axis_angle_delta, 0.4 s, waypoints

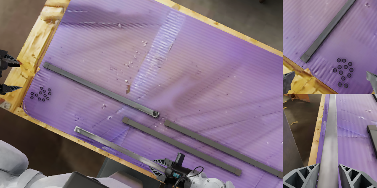R 124 -51 82, -1 81 -58, 100 1 0, 20. L 190 480 179, 29 -39 -87, -80 -60 0, 83. Camera 130 -3 1247, 17 8 -98, 43 -90 0

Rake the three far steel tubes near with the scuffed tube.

right position: 0.1 -0.1 -2.3; rotation: -0.69 0.45 0.57 0.3; gripper: 0.0
left position: 0.0 0.0 0.0; rotation: -0.47 0.49 -0.74 0.1
